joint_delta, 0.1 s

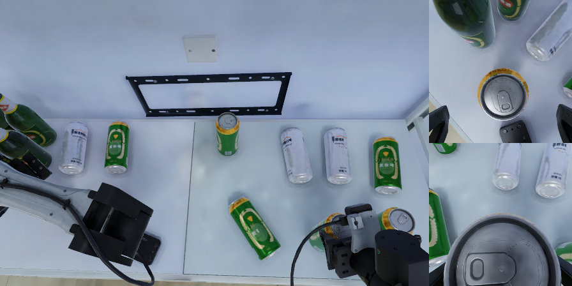R joints 34 38 36 -45 0 0, 186 -181 163, 57 39 -72, 57 -82 0, 66. L joints 94 57 63 -74 10 22, 12 514 205, 13 38 -92, 94 -33 0, 98. Camera -1 3 787, 42 21 -88, 37 -93 -5

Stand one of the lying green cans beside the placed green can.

R530524537537522522459 L500500500500500500501
